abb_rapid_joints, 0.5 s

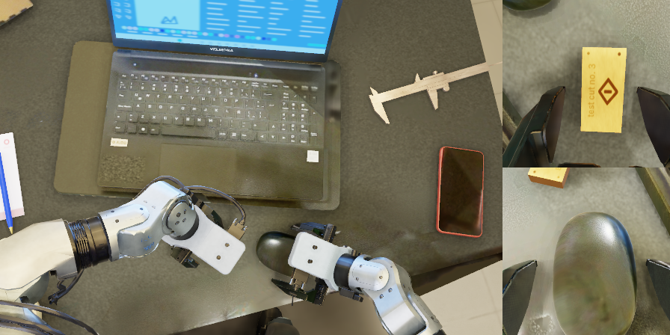R joints -14 -57 24 -20 21 23 43, 214 -111 21, 24 66 -71, 94 -35 -1, 81. L joints -82 44 -86 -4 -19 25 -58, 225 17 19, -21 -31 -93, -83 56 0, 56. Camera 150 3 857, 24 -6 -97, 2 -100 7
T_ROB_R: MoveAbsJ [-14.4,-56.7,23.8,-20.1,21.0,23.4,42.7], vmax, fine, tool0;
T_ROB_R: g_MoveTo 81.2;
T_ROB_L: MoveAbsJ [-82.2,43.6,-86.0,-3.8,-19.0,25.2,-57.9], vmax, fine, tool0;
T_ROB_L: g_MoveTo 55.7;

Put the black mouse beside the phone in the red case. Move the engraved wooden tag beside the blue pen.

T_ROB_R: MoveAbsJ [-14.7,-56.7,24.1,-19.8,21.0,23.2,42.6], vmax, fine, tool0;
T_ROB_R: g_MoveTo 81.8;
T_ROB_L: MoveAbsJ [-81.9,43.6,-86.1,-3.5,-19.0,24.8,-57.8], vmax, fine, tool0;
T_ROB_L: g_MoveTo 54.8;
